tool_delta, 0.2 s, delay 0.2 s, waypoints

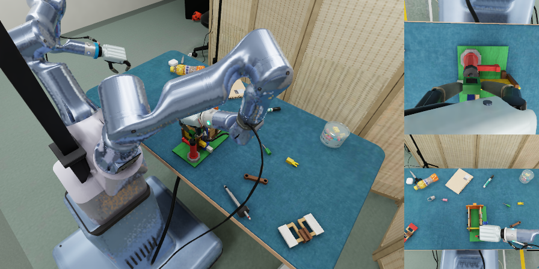R -37 622 580, 0 100 1, -76 -1 65, 24, tips -6 73 133, -4 120 140, -12 86 85, -30 85 81, -49 91 78. L -407 638 1030, -2 98 18, 94 -4 33, 33, tips -8 67 135, -6 123 142, 5 86 86, 23 87 81, 41 93 79. Camera 780, 0 73 68, 100 0 0

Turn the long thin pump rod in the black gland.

R501499501500500500516t500495501i500504501m500500500 L500500500500500500499t500501500i500500500r500500500
